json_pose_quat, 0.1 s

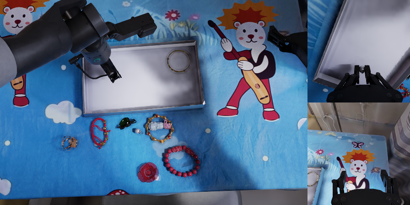R 476 -239 213, 82 8 -56, 12 -99 3, 72. L 452 153 47, 6 -10 -99, -86 -51 0, 12. Camera 115 59 906, 29 -1 -96, -3 -100 0
{"right": {"position": [0.476, -0.239, 0.213], "rotation": [0.015, -0.882, -0.059, -0.467], "gripper": 0.072}, "left": {"position": [0.452, 0.153, 0.047], "rotation": [0.028, 0.866, -0.497, 0.050], "gripper": 0.012}}

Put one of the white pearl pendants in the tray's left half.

{"left": {"position": [0.448, 0.154, 0.020], "rotation": [0.025, 0.862, -0.504, 0.045], "gripper": 0.006}}
